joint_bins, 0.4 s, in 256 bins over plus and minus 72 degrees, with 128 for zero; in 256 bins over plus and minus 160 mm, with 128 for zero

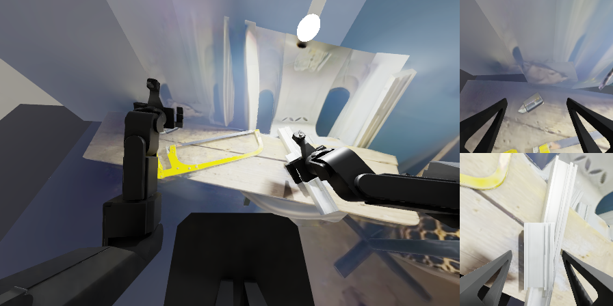R joints -38 52 85 -129 -31 -54 73, 420 -213 50, 42 -3 -91, 42 -88 22, 85. L joints 12 -10 1 109 2 -2 -64, 598 265 124, 83 9 -55, 0 -99 -17, 99. Torso joints 195. Base. Camera 217 24 484, 50 2 -87, 0 -100 -2

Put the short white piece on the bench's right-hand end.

129 128 128 129 128 128 128 219 128 128 128 128 128 128 128 252 128 128 128 128
